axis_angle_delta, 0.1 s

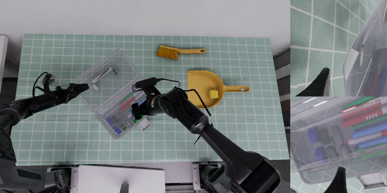R 257 -30 153, 5 30 -95, 33 -90 -27, 80. L 346 226 78, 43 -75 -50, 4 -54 84, 98. Camera 147 12 868, 21 -6 -98, -1 -100 6

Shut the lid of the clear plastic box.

right position: -1.4 -1.9 -0.9; rotation: 0.10 0.57 -0.82 14.0; gripper: 8.0
left position: 0.9 -1.6 0.2; rotation: 0.80 -0.55 0.23 1.1; gripper: 9.9
